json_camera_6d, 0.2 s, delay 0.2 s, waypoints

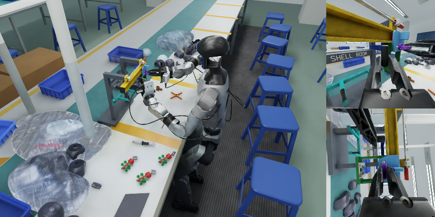R -80 -199 1265, -98 8 -19, 5 -81 -59, 7. L -121 -145 1231, -43 -78 45, 89 -28 36, 14. Camera 893, 0 -78 -63
{"right": {"position": [-0.080, -0.199, 1.265], "rotation": [0.197, 0.584, -0.788, 0.046, -0.808, -0.587], "gripper": 0.007}, "left": {"position": [-0.121, -0.145, 1.231], "rotation": [0.157, -0.558, -0.815, 0.891, -0.275, 0.361], "gripper": 0.014}}

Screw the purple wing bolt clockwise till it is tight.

{"right": {"position": [-0.079, -0.199, 1.267], "rotation": [0.232, 0.220, -0.947, 0.183, -0.967, -0.179], "gripper": 0.000}, "left": {"position": [-0.121, -0.144, 1.229], "rotation": [0.158, -0.560, -0.813, 0.892, -0.273, 0.361], "gripper": 0.000}}
